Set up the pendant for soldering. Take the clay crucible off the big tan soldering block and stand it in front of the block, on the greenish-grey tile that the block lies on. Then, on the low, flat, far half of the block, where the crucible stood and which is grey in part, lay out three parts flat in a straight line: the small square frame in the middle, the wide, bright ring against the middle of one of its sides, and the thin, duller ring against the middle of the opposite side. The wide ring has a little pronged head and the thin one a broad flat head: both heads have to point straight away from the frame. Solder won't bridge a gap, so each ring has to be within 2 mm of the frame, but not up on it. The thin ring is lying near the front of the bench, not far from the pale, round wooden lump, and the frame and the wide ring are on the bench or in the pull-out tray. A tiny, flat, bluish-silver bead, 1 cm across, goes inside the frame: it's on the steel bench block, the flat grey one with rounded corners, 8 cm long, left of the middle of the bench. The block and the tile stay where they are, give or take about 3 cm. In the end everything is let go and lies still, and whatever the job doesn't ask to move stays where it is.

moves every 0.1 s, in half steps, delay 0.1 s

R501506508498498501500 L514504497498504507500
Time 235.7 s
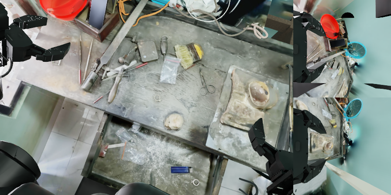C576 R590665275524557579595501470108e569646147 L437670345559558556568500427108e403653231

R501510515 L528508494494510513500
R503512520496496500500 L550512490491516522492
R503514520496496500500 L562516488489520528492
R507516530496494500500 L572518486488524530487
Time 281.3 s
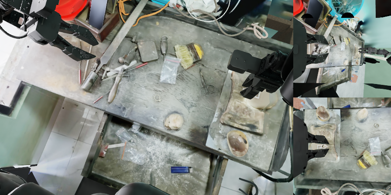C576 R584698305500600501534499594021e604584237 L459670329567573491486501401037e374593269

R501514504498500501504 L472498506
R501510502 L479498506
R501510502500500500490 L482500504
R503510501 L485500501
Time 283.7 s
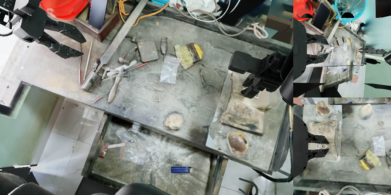C576 R586703306500600501532499595021e603587238 L451670330567574492487501401037e373593267

R501506497500500500504
R502506499
R502506499500500500490
R500500500
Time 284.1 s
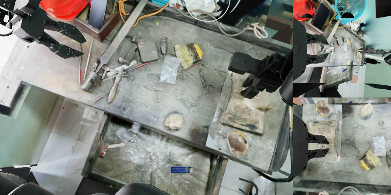C576 R586704306500600501532499595021e603587238 L451670330567574492487501401037e373593267

hold
R500500500500500500504
hold
R500500500500500500490
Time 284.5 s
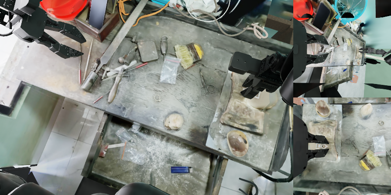C576 R586704306500600501532499595021e603587238 L451670330567574492487501401037e373593267

hold
R500500500500500500504
hold
R500500500500500500490
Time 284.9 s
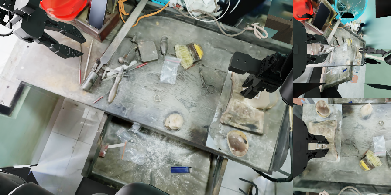C576 R586704306500600501532499595021e603587238 L451670330567574492487501401037e373593267

hold
R501500497500500500504
R503498497
R506498498500502500490
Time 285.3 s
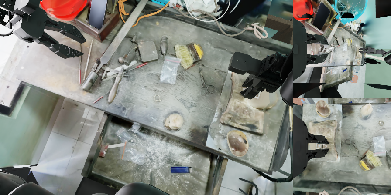C576 R586703306500600501532499595021e603587238 L451670330567574492487501401037e373593267

R506498498
R504498499500502500504
hold
R503498501500500500490
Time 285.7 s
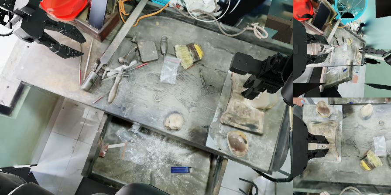C576 R587703305500600501533499594021e604587238 L451670330567574492487501401037e373593267

hold
R503498501500500500504
hold
R503500501500500500490
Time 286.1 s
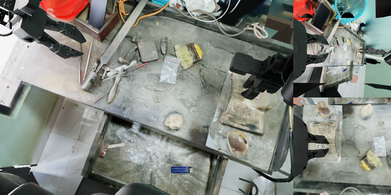C576 R587703305499600501533500594021e604587238 L451670330567574492487501401037e373593267

hold
R502500499499500498504
hold
R500500500500500500490
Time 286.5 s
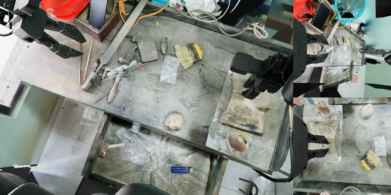C576 R587703306500600501533499594021e604587238 L451670330567574492487501401037e373593267

hold
hold
R500500500500500500504
hold
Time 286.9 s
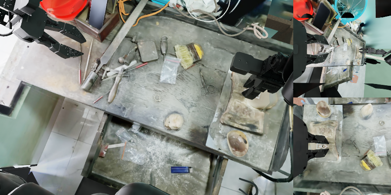C576 R587703306500600501533499594021e604587238 L451670330567574492487501401037e373593267

R500500500500500500514
R500500500500500500511
R500500500500500500508
hold
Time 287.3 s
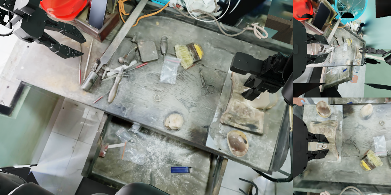C576 R587703306500600501533499594030e604587238 L451670330567574492487501401037e373593267

hold
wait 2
R498490501
R496480501
R489464500500506500500
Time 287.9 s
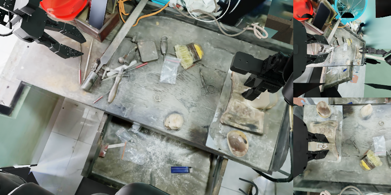C576 R587702306500600501533500594031e604586238 L451670330567574492487501401037e373593267

R483454500501512502500
R456462502503512501500
R434478501503512501500
R418486497501510502500
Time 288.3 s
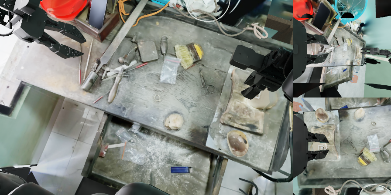C576 R582695305500600501541499591031e604583238 L451670330567574492487501401037e373593267

R445492497
R445498495501506502500
R437502491501510502500e486528514
R416502491501510504500e480536520
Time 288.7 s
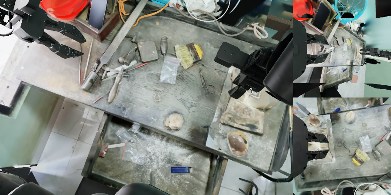C576 R571694305499600502547498588031e601584241 L451670330567574492487501401037e373593267

R440504493501506504500
R440502493499506503500
R433502493499512503500
R414500493501512504500
